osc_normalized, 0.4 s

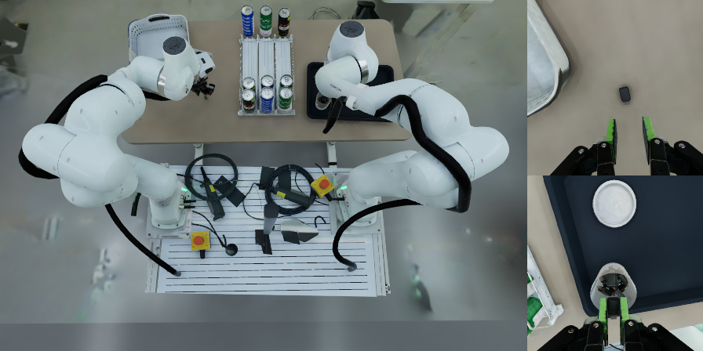R 360 -252 111, 0 0 -100, -25 -97 0, 14. L 383 251 67, 10 -3 -99, -26 -96 0, 34. Camera -242 6 1151, 24 0 -97, -1 -100 0

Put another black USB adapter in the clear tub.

[-0.013, -0.059, -0.066, -0.001, 0.001, 0.000, 1.00, 0.064, -0.011, -0.057, -0.001, 0.001, 0.022, 0.21]
